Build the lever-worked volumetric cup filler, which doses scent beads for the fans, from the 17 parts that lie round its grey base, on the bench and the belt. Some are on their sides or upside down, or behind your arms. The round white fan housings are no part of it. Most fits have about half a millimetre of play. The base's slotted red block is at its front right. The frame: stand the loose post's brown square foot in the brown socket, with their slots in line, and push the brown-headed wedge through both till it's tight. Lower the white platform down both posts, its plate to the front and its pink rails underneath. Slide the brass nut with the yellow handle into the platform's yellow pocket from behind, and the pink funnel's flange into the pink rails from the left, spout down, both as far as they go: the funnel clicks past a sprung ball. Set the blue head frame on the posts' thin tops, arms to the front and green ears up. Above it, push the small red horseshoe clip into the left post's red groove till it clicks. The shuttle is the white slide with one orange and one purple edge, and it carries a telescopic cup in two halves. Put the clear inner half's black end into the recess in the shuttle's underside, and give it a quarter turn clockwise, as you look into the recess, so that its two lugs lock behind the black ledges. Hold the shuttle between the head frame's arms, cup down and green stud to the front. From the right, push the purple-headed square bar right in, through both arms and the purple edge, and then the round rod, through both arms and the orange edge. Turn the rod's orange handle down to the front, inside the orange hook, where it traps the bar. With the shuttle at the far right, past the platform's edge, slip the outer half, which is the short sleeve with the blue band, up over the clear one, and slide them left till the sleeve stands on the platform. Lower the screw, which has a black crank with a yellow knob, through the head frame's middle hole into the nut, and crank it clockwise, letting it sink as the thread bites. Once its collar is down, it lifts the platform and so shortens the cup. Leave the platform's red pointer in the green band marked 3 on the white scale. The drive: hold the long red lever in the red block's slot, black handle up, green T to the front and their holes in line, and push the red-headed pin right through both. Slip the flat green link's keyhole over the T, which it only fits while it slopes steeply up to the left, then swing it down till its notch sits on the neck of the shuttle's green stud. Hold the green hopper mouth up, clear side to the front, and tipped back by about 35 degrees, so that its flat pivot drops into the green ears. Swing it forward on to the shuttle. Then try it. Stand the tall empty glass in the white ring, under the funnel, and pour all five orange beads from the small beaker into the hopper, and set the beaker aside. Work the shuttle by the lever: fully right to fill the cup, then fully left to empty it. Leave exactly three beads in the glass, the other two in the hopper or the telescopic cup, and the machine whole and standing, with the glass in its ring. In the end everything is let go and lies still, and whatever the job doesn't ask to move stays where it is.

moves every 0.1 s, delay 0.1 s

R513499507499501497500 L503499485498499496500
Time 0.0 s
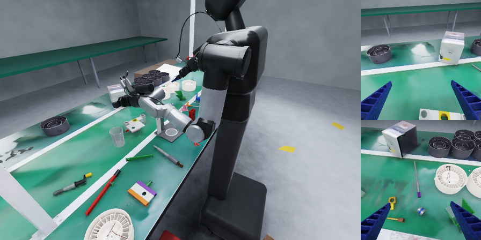C534 R488603540423558527534501594104e585599499 L413604460425527560562501578103e520600385

R526498515497501494500 L507498471495499493500
R530495521498502494500e516491536 L507495464494499493500e489492465
R518496514499502496500e518490532 L504497477497499496500e489492469
R520499513499501495500 L505498478496499496500
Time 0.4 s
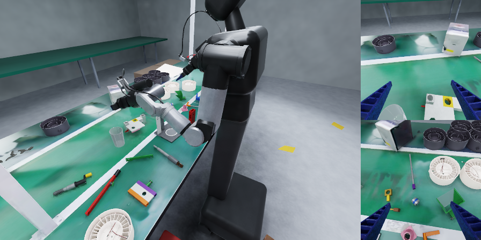C534 R497603545428564526536502593104e589597507 L415604449427537557561499579103e518598377

R526499514497501494500 L509499471495499492500
R531496521498503493500e518485529 L507495464494499492500
R518496513499502496500e520485527 L504497478496499496500
R520498514499501495500 L504497477496499496500
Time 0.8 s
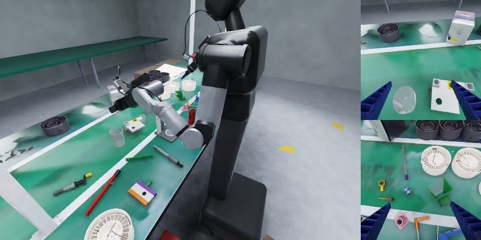C534 R507602551434571525538502592104e595592517 L418603438430548553560499580103e514595368

R527499514497501494500 L508499470495499492500
R531498521498503493500e522481523 L506496463494498492500
R520499513499502495500e523480521 L504497477497499496500
R521499514499502495500 L504498477497499496500
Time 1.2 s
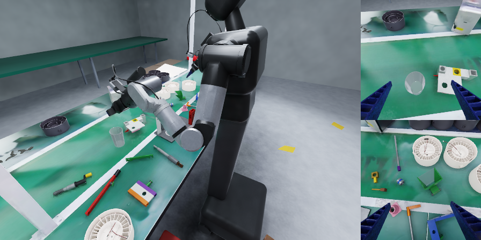C534 R518601557441577525540502591104e603585526 L420602426435558548559499581103e511591361

R527499515497501494500 L508499470495499492500
R532498520497502493500e523476517 L506496463494498492500
R520499513498502496500e523476515 L504497477496498496500
R521499514499502495500 L504498477496498495500
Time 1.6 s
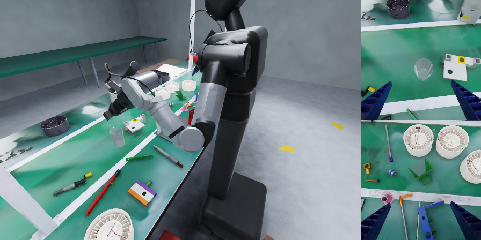C534 R528600563448582522542502591104e610577532 L423602414440567543557498582103e509586354

R527499515497502493500 L508499470495499492500
R531498520497503493500e520474512 L506497463494498492500
R520499512498502496500e521474509 L504499476496499495500e498484482
R522499513498502495500 L504499476496499495500e499481480
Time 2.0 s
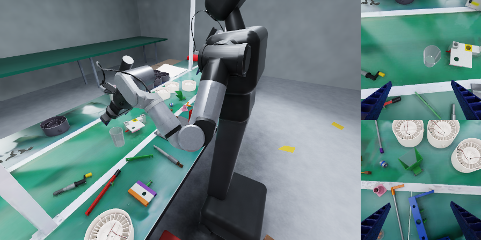C534 R537600568455587520544502590104e616570535 L426601404446575538556498583103e507581349

R527499515497501493500 L507500469495499492500
R531498520497502493500e516473507 L507498463494498492500
R520499512498502496500e517473505 L504499476496498495500e501479481
R522499513499502495500 L505499477496498495500e502474479
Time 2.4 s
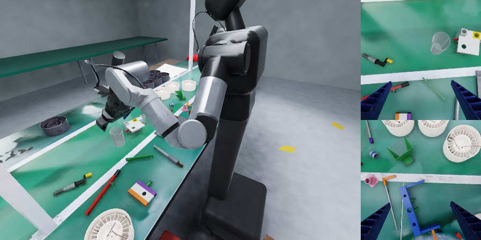C534 R547599574462591517546502589104e622561538 L428600392453582532555498584103e506574342

R528499515497502493500 L508500468495499492500
R531498519497503493500e511473505 L508498463494498491500
R519498512498502496500e512473503 L504499476496498495500e502476485
R522499512498502495500 L504499477496499495500e504472483
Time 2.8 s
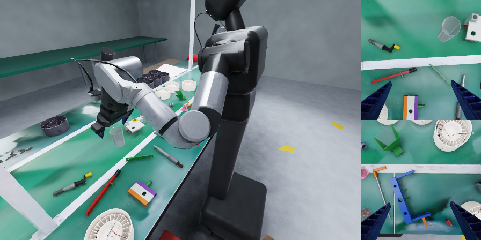C534 R557598579470594515548501588104e626552539 L431599381461588526553499585103e505564336

R528499515497502493500 L509500467495499492500
R529498517497502493500e505474504 L508498465495498492500
R519498512498501496500e506474502 L505499477496498495500e502476490
R510500506 L504499482497499496500e503473489
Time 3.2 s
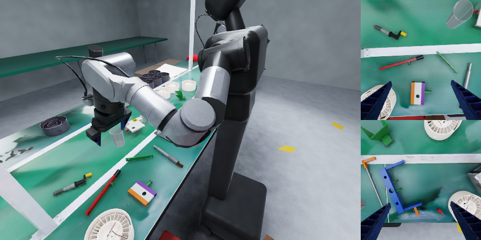C534 R568598585479597512549501587104e628543540 L433598369470593519552499586103e506554331

R503500501 L505500479496499495500
Re503487500 L504499481497499496500
Re503485500 L504499486498499496500
R502501501 L503499489498499497500e501481495
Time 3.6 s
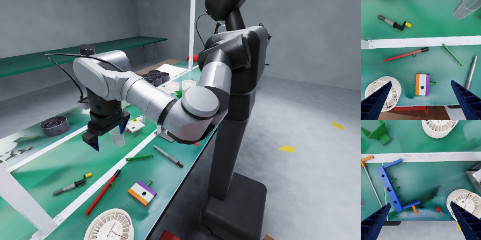C534 R569598586479597511550501587104e630539540 L435598361475596515551500586103e507547328

L502500491e503479495
L502501490498499498500
Re501491500 L502500492
Re501489500 L502500494499500498500
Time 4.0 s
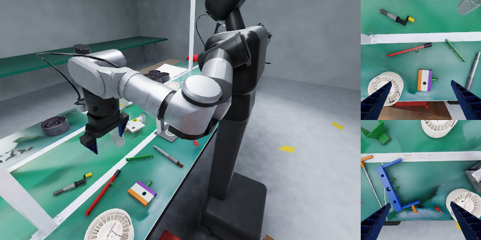C534 R569598586479597511550501587104e630538540 L436598359477596513550500586103e507542327

L502500494e500489498
L502500494499500498500e501487498
L501500495
hold
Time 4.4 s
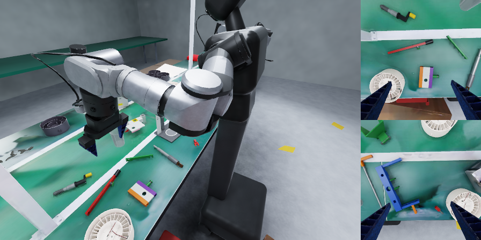C534 R569598586479597511550500587104e630536540 L436598356479597512550500586103e507539326

hold
hold
R488502491498501501500 L501503515502499499500
R475504483496502502500 L501505530504499498500
R470506480496500503500 L501504537504500498500
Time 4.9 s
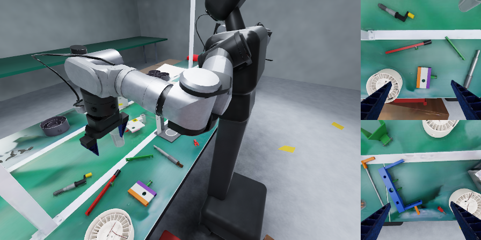C534 R566598583478597510552503586104e629535541 L437599360481597514549497587103e506538327

R481504487498500502500 L501502523
R482503485497500501500 L501502524502501499500
R474503481496500502500 L502503532504500499500
R471504479496500502500 L503502537504500498500
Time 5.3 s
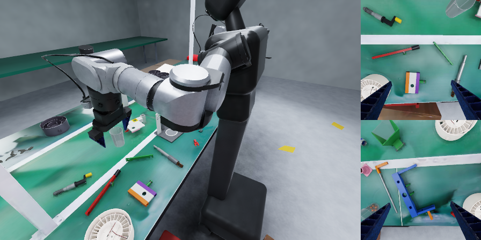C534 R556600577475597505553509584104e626533544 L437600372483597518548492587103e502537328

R482503486 L502501524
R482501485498499501500 L502500523502500499500
R476501479497500502500 L504501531503500499500
R472501476497500501500e485496508 L505500537503501499500
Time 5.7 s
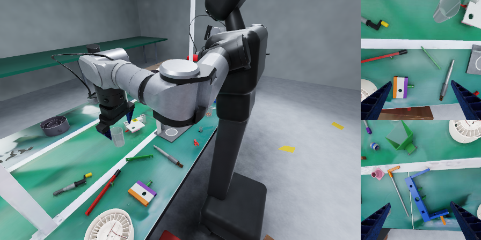C534 R546601570473596501553514583104e622531546 L438601384485596522547488587103e498535331

R483501485 L504499524
R483499484499498501500 L504498523501501499500
R477498478498499501500 L506498531
R473497474498499501500 L508497535502501499500
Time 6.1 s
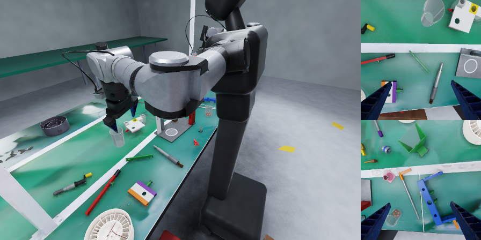C534 R537601562471596498554517583104e616529549 L440601395487596524546484587103e493531334

R483498484 L506498523
R485497483 L506496522
R480495477499499500500 L509495530
R475494472 L511494535501501500500
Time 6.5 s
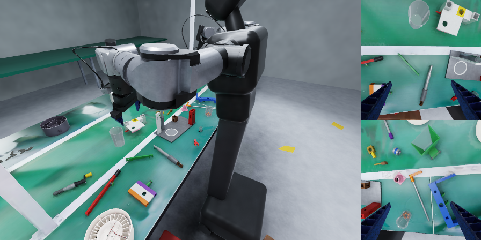C534 R529599554471596497554519582104e610528551 L443600407488596526546482587103e488528338

R483496482 L508496523
R485495481 L508494523
R482494476501499499500 L511493528499501501500
R479492472501497499500 L514492532
